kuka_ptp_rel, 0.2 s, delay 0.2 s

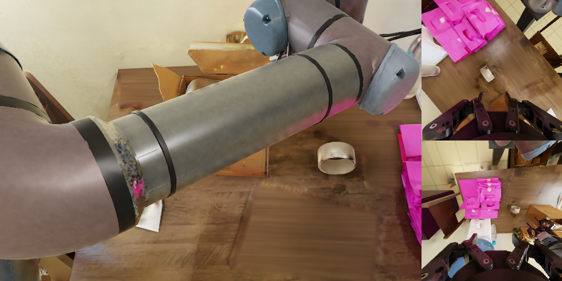R joints 44 -126 110 -94 -70 -40, 378 -373 431, 48 1 -88, 1 100 2, 87. L joints 39 -68 81 -103 -91 -102, 509 -103 212, 0 0 -100, -79 62 0, 56. Camera 4 9 814, 57 13 -81, 8 -99 -10

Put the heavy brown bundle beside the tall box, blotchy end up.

L: PTP_REL {A1 0.25, A2 -0.66, A3 -0.18, A4 0.84, A5 -0.05, A6 2.92}
L: GRIP(56.0)
